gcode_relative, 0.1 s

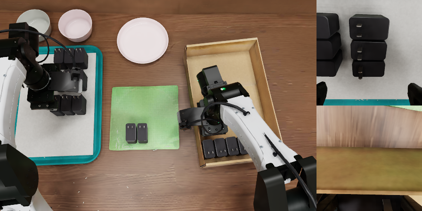R 333 -155 67, -1 -1 -100, 99 13 -1, 56. L 397 303 142, -1 1 -100, -100 -5 1, 82. Camera 149 2 877, 28 0 -96, 1 -100 1

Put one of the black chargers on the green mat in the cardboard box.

T1 G91 G1 X0.0 Y0.0 Z0.0 A0.0 B0.0 C0.0 S40.6
T2 G91 G1 X0.0 Y0.0 Z0.0 A0.0 B0.0 C0.0 S82.6
